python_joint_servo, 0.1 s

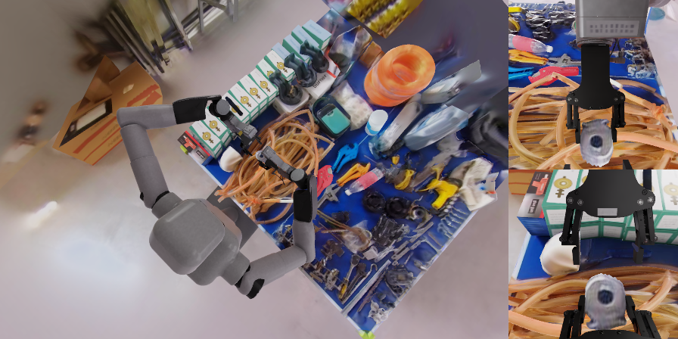R joints 47 32 -46 -98 13 46 67, 408 36 229, 1 71 -70, 100 -1 0, 49. L joints -101 60 112 -99 -60 13 -54, 410 97 257, 0 -74 -68, -100 0 0, 67. Camera 231 -52 1217, 10 9 -99, 65 -76 0
right.servo_j([0.827, 0.562, -0.803, -1.717, 0.232, 0.797, 1.167])
right.gripper.move(0.049)
left.servo_j([-1.760, 1.056, 1.956, -1.725, -1.044, 0.219, -0.943])
left.gripper.move(0.067)

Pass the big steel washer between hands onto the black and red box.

right.gripper.move(0.007)
left.servo_j([-1.753, 1.048, 1.957, -1.728, -1.045, 0.217, -0.930])
left.gripper.move(0.068)
